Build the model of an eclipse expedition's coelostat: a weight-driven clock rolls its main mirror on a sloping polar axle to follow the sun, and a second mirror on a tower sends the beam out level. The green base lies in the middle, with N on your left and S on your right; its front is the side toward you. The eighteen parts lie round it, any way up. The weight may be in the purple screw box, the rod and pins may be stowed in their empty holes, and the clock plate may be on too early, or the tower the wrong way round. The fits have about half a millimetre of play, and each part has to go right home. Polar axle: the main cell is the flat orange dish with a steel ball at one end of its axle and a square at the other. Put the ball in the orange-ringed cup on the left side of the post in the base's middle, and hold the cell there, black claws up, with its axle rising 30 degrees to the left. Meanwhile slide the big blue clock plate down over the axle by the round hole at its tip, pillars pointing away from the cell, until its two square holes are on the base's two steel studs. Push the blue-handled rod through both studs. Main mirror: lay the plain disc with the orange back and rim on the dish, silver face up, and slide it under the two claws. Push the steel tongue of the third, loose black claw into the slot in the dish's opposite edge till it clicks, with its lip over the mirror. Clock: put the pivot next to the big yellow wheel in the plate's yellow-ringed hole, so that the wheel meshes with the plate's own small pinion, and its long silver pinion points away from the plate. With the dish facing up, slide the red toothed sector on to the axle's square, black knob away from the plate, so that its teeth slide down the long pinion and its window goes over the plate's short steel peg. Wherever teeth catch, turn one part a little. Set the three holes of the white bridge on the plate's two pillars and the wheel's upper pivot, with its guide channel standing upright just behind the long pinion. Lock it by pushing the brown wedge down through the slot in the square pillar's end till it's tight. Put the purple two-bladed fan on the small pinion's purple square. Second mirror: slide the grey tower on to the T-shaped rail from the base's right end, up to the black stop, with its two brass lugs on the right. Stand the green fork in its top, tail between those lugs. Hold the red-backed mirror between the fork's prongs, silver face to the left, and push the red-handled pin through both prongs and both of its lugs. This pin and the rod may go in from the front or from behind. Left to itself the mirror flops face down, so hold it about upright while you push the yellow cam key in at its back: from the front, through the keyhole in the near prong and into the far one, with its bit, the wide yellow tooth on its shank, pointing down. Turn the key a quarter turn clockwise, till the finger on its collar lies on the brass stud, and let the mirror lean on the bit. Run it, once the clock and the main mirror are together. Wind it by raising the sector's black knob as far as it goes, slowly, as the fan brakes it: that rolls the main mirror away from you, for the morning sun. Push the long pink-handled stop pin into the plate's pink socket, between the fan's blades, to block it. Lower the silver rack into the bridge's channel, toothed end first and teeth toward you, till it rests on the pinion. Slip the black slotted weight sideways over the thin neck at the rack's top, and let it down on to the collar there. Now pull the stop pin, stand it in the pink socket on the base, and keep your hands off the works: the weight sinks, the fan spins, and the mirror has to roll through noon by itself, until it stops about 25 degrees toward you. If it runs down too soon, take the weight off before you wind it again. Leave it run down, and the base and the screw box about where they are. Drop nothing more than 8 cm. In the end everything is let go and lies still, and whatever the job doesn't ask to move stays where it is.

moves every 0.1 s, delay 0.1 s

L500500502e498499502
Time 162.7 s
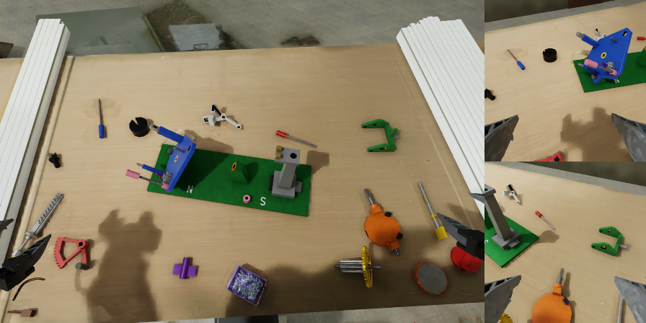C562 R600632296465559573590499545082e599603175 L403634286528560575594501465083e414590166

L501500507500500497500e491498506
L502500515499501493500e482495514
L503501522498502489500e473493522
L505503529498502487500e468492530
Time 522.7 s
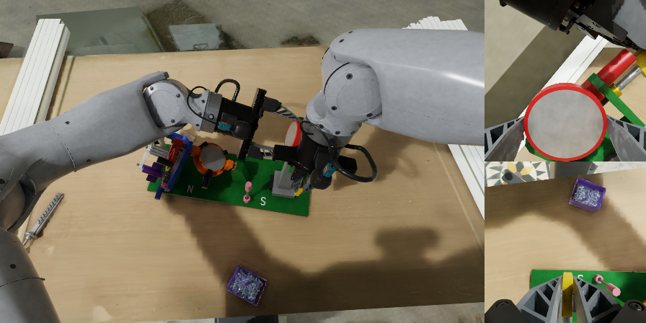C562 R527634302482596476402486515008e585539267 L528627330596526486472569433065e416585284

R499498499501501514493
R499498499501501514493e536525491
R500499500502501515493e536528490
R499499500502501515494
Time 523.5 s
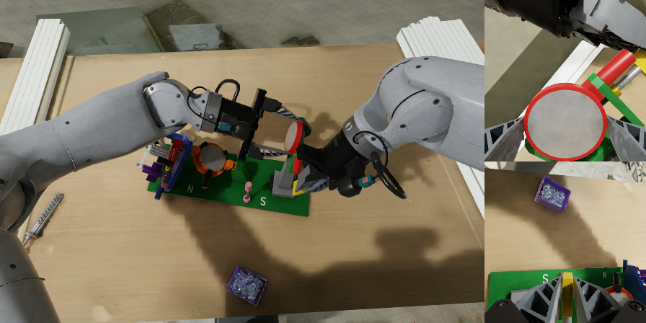C562 R527633302448583482415449513008e608556259 L528627330596526486472569433065e416585284

R500499500502501515493e523535487
R499499500502501515493
R499499500501501514494
R499498500501501514494
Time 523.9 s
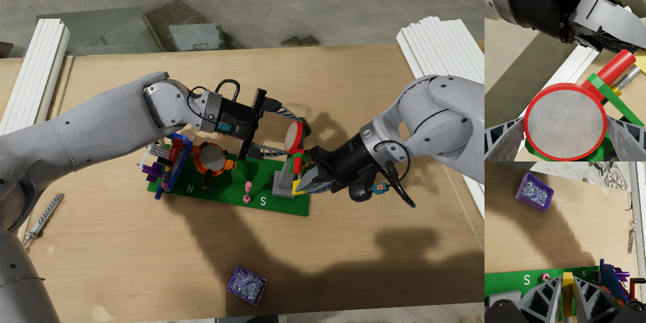C562 R527633302432572484426433511008e616568254 L528627330596526486472569433065e416585284

R500499500502501514493
R500499500502501515493
R499498500501501515493
R500499500501501514493
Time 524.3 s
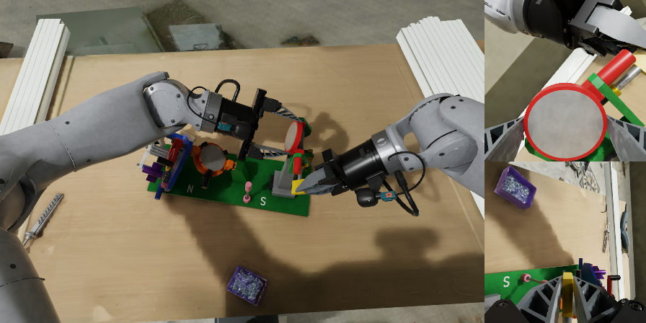C562 R526633302420558486441420509008e620577249 L528627329596526486472569433065e416585284

R500499500501501514493
R500499500501501514494
R500499500501501514493
R500499500501500513493e499499502
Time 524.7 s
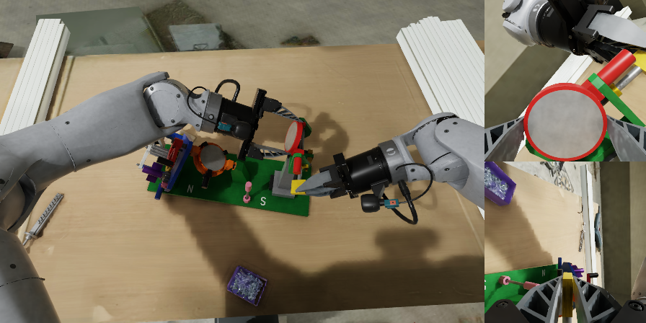C562 R526633302410541488458409507008e622582247 L528627329596526486472569433065e416585284

R500499501501500513493
R500500501501500513493
R500500500501501514493
R499500500501501514493
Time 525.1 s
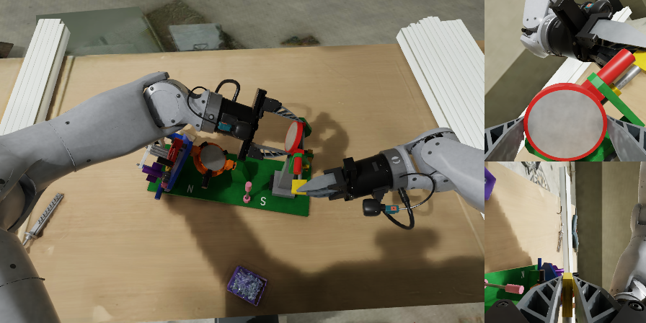C562 R526633302403524489476403504008e622583248 L528627329596526486472569433065e416585284

R500500500501500513493
R500500501500500507493
Re498496506
Re498495504
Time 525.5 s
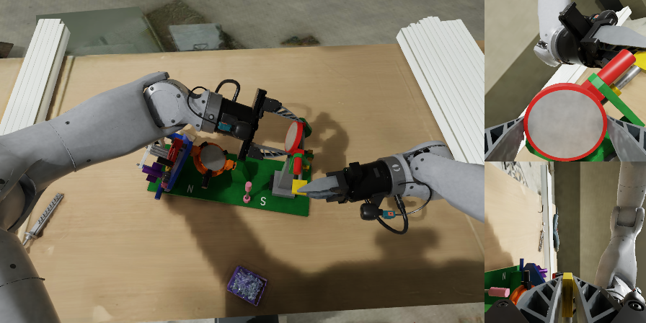C562 R526632302401510489490401503008e621585251 L528627329596526486472569433065e416585284

hold
hold
hold
R499499501501500504493
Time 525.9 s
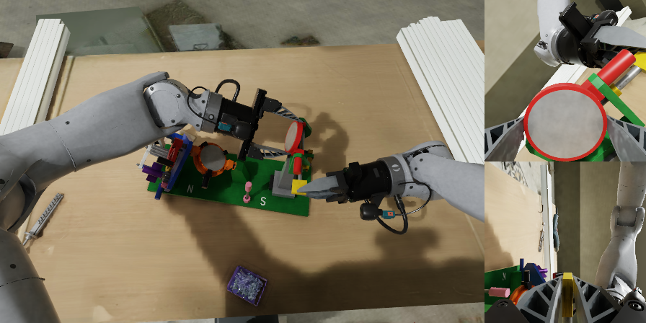C562 R526633302401510489489401503008e621584251 L528627329596526486472569433065e416585284

R499499500501500506494
R500500500500500506493
R500500500501500505493
R500501500501500505493
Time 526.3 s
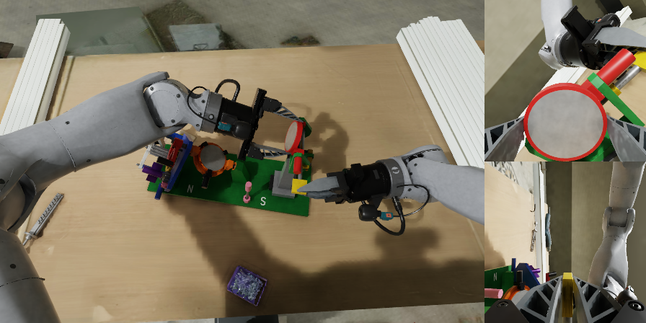C562 R526632302401503490497400501008e620584254 L528627330596526486472569433065e416585284

R499500500500500505493e495496511
R499500500500500505493e495495512
R500500500501500504493
R500500500501500504493
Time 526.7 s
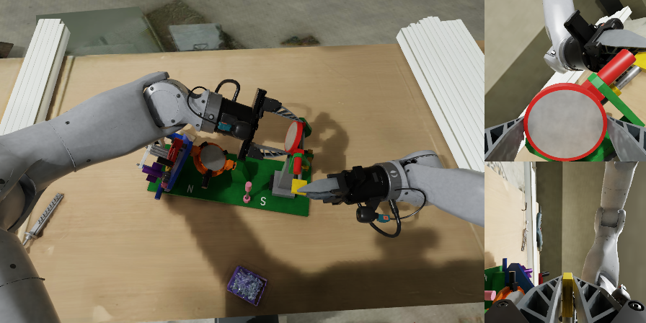C562 R526632302401496490504400500008e619584257 L528627330596526486472569433065e416585284

R500500500500500505493
R500500500500500500493
R500500500500500500493
hold
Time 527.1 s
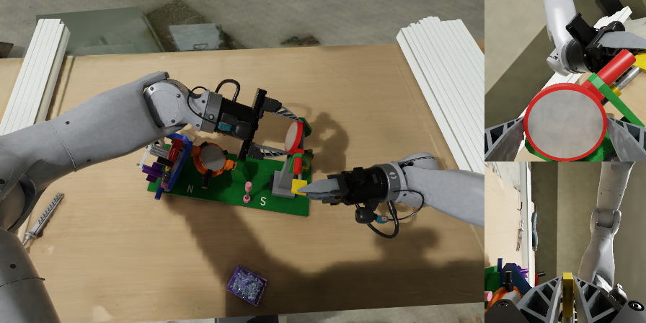C562 R526632302401493490507400499008e618584258 L528627329596526486472569433065e416585284

hold
hold
hold
L500500500499500495490
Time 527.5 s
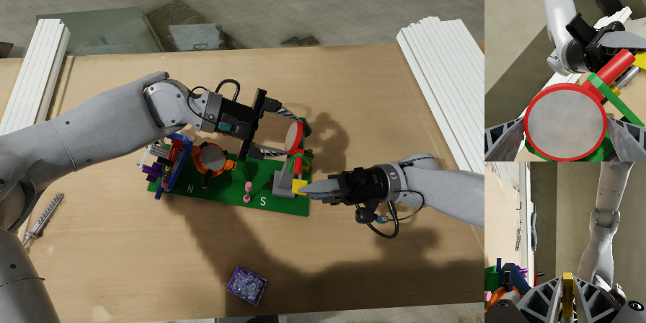C562 R526632302401492490508400499008e618584258 L528627329596526486472569433065e416586284

L500500500499500491490
L500502500498500489490
L500502500498500489490
L501502500498500489490
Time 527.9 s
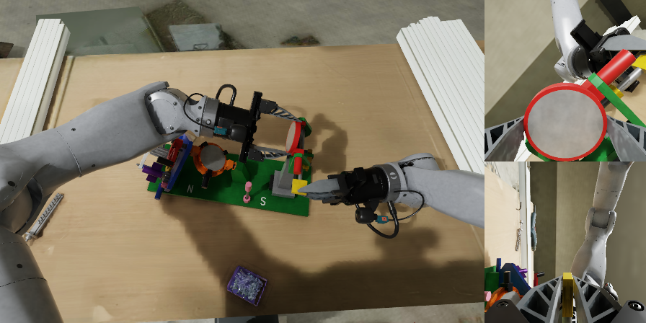C562 R526632302401492490508400499008e618584258 L528627329598514485480571432065e416591284

L501501500498500489490e500529497
L501501500498500489490e500532496
L500501500497499488490
L500501500498499493490
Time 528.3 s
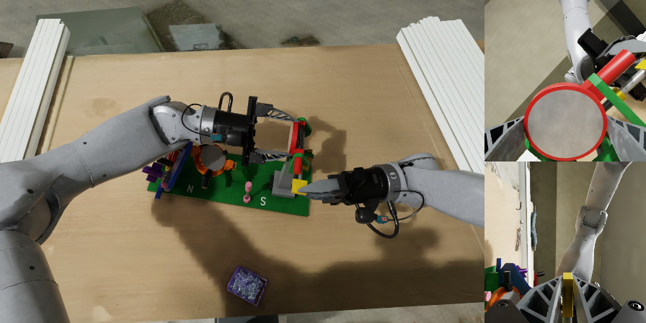C562 R526632302401492490508400499008e618584258 L528627329599498485491571430065e417600283

hold
hold
hold
L500500500500500500514
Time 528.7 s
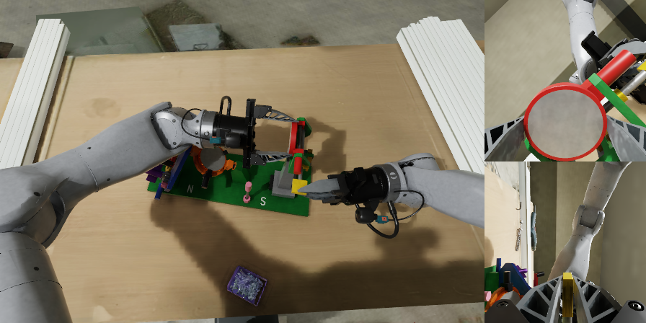C562 R526632302401492490508400499008e618584258 L528627329599494486494570429065e417602283

L500500500500500500509
L494501501500500500507
L488501502e494511493
L490501503e494514492
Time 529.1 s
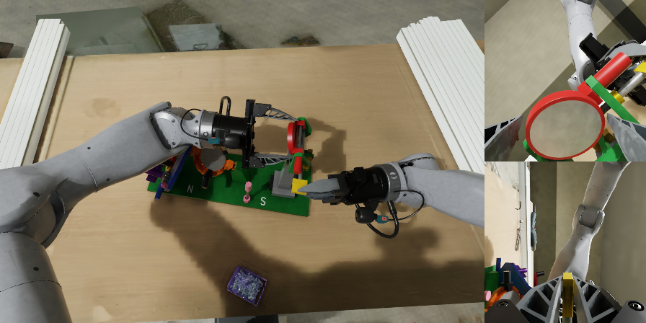C562 R526632302401492490508400499008e618584258 L527627329599494485493571430074e416603283

L490500505
L488501503
L489500504
L486493504e493506492
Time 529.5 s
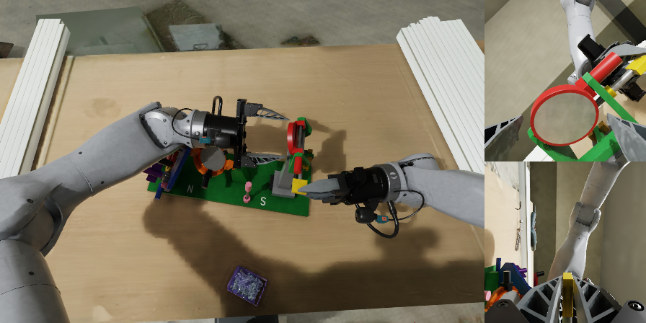C562 R526632302401492490508400499008e618584258 L523627330599494485494571429074e414606280

L481485504e489504490
L477480506
L478481505
L486488504
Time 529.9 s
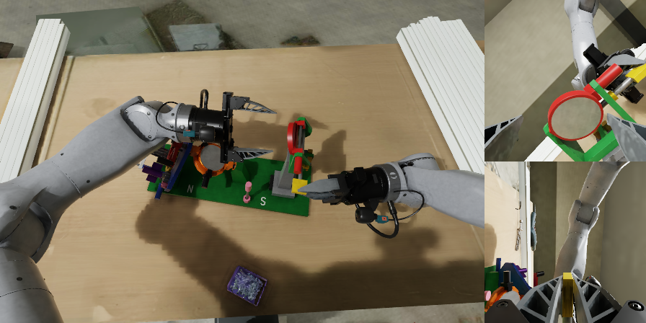C562 R526632302401492490508400499008e618584258 L516622331599494485494570429074e411606277

L495494503e498502497
Le500505498
hold
hold
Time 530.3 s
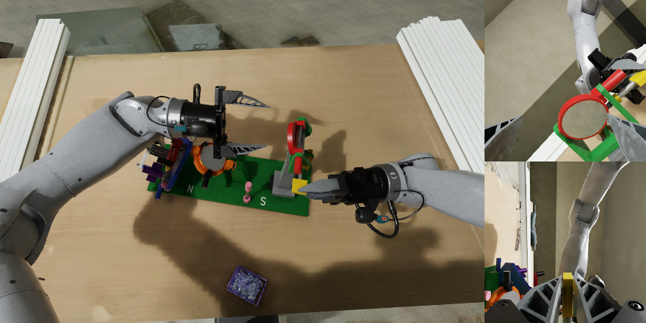C562 R526632302401492490508400499008e618584258 L514620331599493486494571429074e409606276

hold
R500500500500500500525
R500500500500500500525
R506500501500500500519
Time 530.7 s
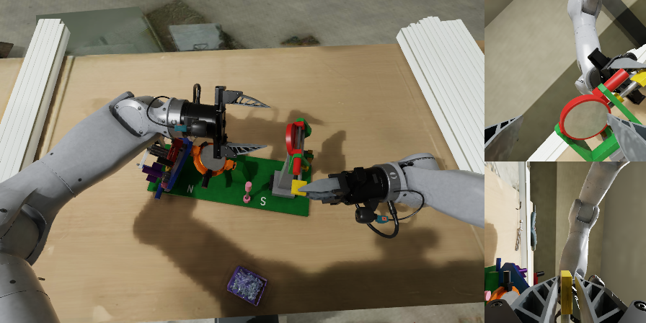C562 R526632302401492490508400499021e618584258 L514620331599494486494570429074e409606276

R512501501
R510501502
R510502502
R512501502
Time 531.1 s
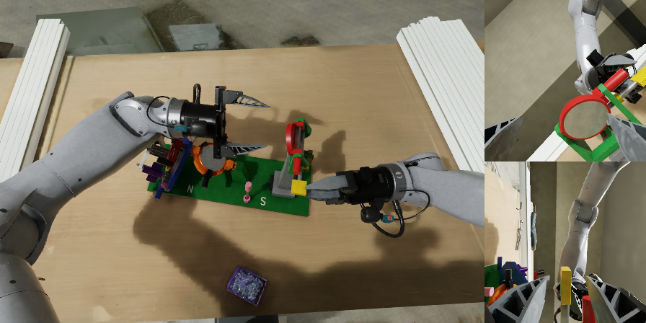C562 R529632302401492490508400499031e618584257 L514620332599494486494570429074e409606276

R511502502
R514494502500500500514
R519486502500500500514
R522481505500501500513
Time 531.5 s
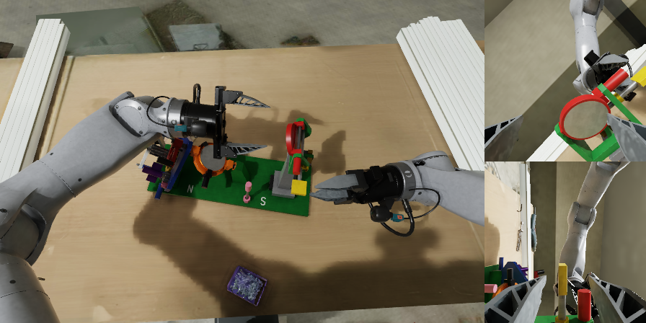C562 R534631303401492489508400500041e619585255 L514620332599494486494570429074e409606276

R523481505500502500506
R514489504
R506496503e500497499
Re499496503
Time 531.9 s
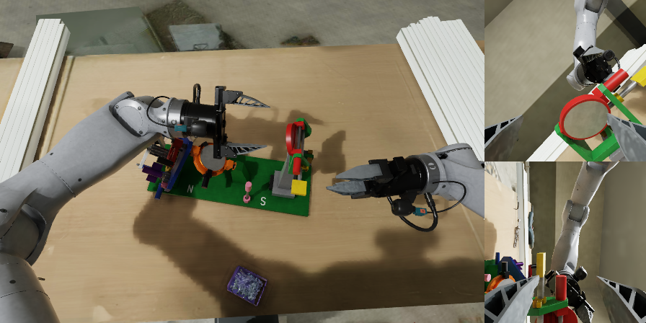C562 R541625304401492490508400499050e622585249 L514620332599494486494570429074e409606276

hold
hold
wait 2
L488488495497501507500
L477475491493502514500
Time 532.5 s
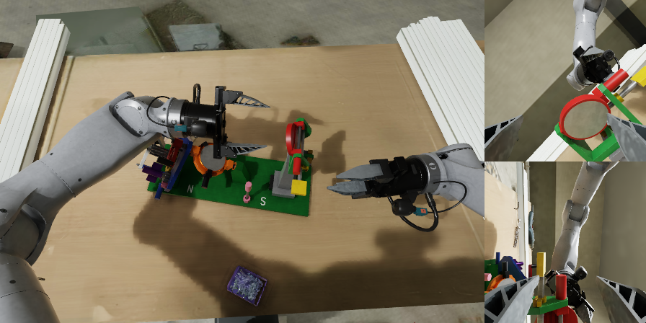C562 R541625304401492490508400499050e621584250 L513620331599496485492569428074e408605276

L470463491494502516500
L470464489494503516500
L470465489494503515500
L471465490494502515500
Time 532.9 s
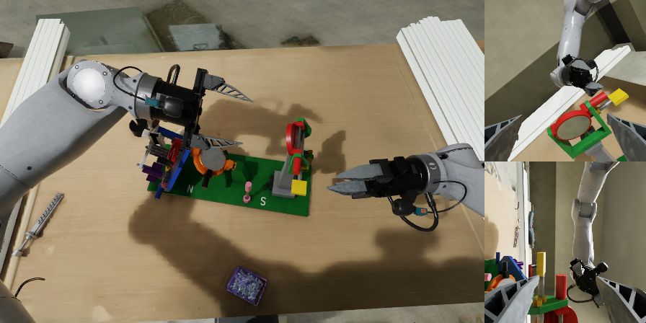C562 R541625304401492490508400499050e621584250 L502608326597517480474556421074e402594271

L483477496497501509500
L495489500
hold
hold
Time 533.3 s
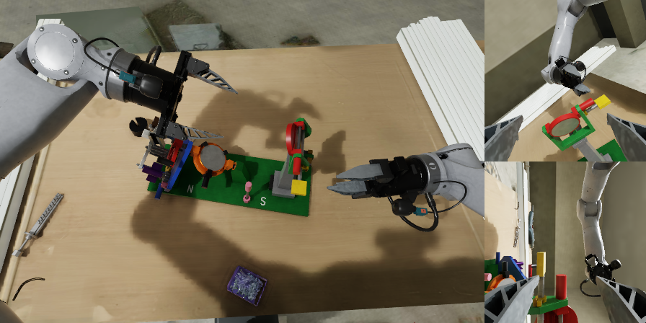C562 R541625304401492490508400499050e621584250 L496601325594526478468550420074e400588270

hold
L504516502497500505500e504500504
L510558503489499519500e513500514
L510603502481497534500e523500525
L501624496479497543500e530500529
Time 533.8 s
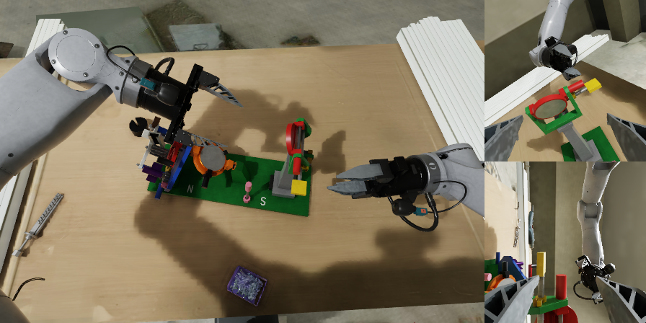C562 R541625304401492490508400499050e621584250 L498617326588541476461534415074e403588273

L489612493484497542500e530499527
L486573494491498529500e521499517
L493529497497500512500e509499507
L498505500
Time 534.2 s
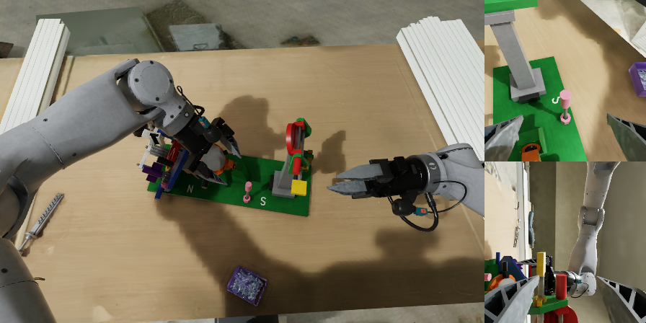C562 R541625304401492490508400499050e621584250 L494654323561572468457497410074e413588282

L500500501
hold
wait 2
L503505499500500500485
L507509497500500499485
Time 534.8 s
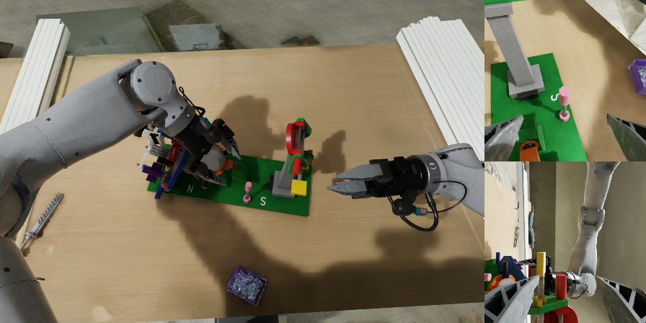C562 R541625304401492490508400499050e621584250 L494655324561573468457497410071e414588282

L505508496500500500492
L505508495500500500484
L507509495500500500485
L505508496499500500491
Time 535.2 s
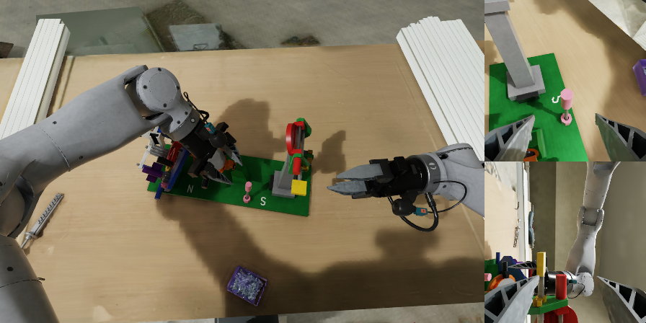C562 R541625304401492490508400499050e621584250 L497658323561573469457498410050e414589283

L506508495499500500492
L508510496500500500493
L506508496
L505508495
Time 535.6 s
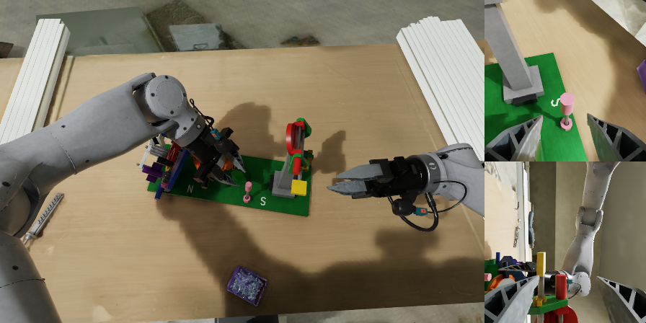C562 R541625304401492490508400499050e621584250 L499661321561573469457497410039e415590283

L507509495
L509511493
L509511494
L508511494
